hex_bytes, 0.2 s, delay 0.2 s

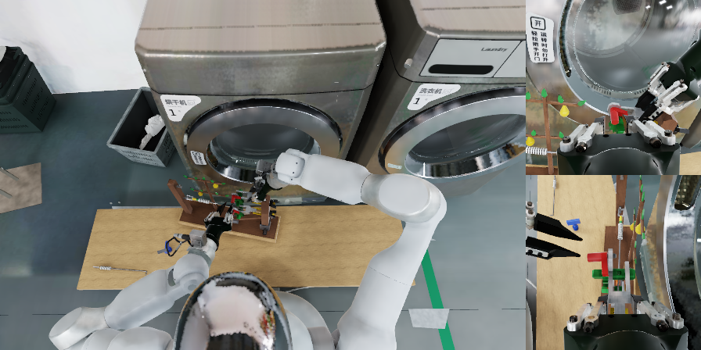R -71 1043 466, -48 87 7, 15 0 99, 30. L -139 995 415, 25 44 86, 97 -19 -18, 25. Camera 1491, -2 88 47, 100 2 0

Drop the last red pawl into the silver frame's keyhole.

800800800800800800FFF7FA7FA7CE800800800BBF
